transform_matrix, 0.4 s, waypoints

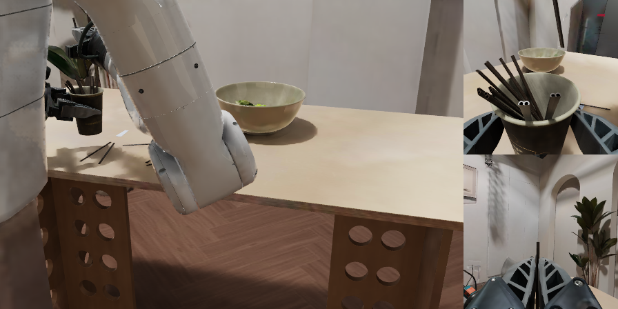R 425 122 273, 50 84 20, 85 -52 3, 3. L 433 118 103, 66 -71 -26, -74 -68 0, 63. Camera -513 -510 450, 88 29 -38, 31 -95 0
right matrix: -0.128 0.854 0.504 0.425 -0.161 -0.519 0.839 0.122 0.979 0.026 0.204 0.273; gripper: 0.003
left matrix: 0.172 -0.736 0.655 0.433 -0.192 -0.677 -0.710 0.118 0.966 -0.004 -0.258 0.103; gripper: 0.063

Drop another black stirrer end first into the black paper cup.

right matrix: -0.123 0.845 0.520 0.426 -0.183 -0.535 0.825 0.124 0.975 0.006 0.221 0.224; gripper: 0.000
left matrix: 0.172 -0.736 0.655 0.433 -0.192 -0.677 -0.710 0.118 0.966 -0.003 -0.258 0.103; gripper: 0.056
